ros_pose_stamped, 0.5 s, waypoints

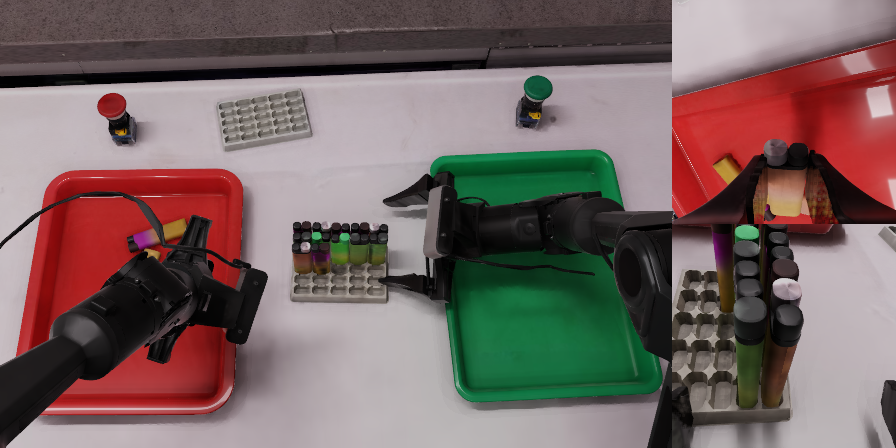R 374 -91 27, 19 83 -52, 98 -15 12, 100. L 310 147 74, 39 -2 -92, -86 35 -38, 22. Camera -2 0 871, 43 -2 -90, -6 -100 0
right_pose: {position: {x: 0.3737, y: -0.0907, z: 0.0271}, orientation: {x: -0.641, y: -0.591, z: -0.404, w: 0.278}}
right_gripper: {position: 0.0996}
left_pose: {position: {x: 0.3098, y: 0.1470, z: 0.0739}, orientation: {x: -0.555, y: 0.807, z: -0.123, w: 0.159}}
left_gripper: {position: 0.0216}

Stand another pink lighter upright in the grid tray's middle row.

right_pose: {position: {x: 0.3727, y: -0.0935, z: 0.0221}, orientation: {x: -0.644, y: -0.595, z: -0.395, w: 0.273}}
right_gripper: {position: 0.0998}
left_pose: {position: {x: 0.3145, y: 0.1154, z: 0.1158}, orientation: {x: -0.643, y: 0.698, z: -0.297, w: 0.103}}
left_gripper: {position: 0.0110}
